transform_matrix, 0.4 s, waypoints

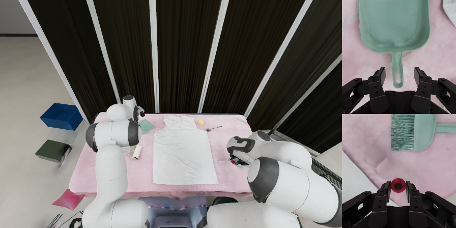R 363 -390 126, 7 12 -99, -64 -76 -14, 26. L 653 329 72, 0 -1 -100, -73 -68 1, 51. Camera -129 33 1085, 69 1 -73, 3 -100 1
right matrix: 0.768 -0.637 0.070 0.363 -0.640 -0.758 0.123 -0.390 -0.026 -0.139 -0.990 0.126; gripper: 0.026
left matrix: 0.680 -0.734 -0.004 0.653 -0.734 -0.680 -0.006 0.329 0.002 0.008 -1.000 0.072; gripper: 0.051

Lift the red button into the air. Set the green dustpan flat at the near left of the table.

right matrix: 0.768 -0.637 0.067 0.362 -0.640 -0.758 0.125 -0.390 -0.029 -0.139 -0.990 0.125; gripper: 0.000
left matrix: 0.700 -0.714 -0.008 0.660 -0.714 -0.700 0.003 0.327 -0.008 0.004 -1.000 0.038
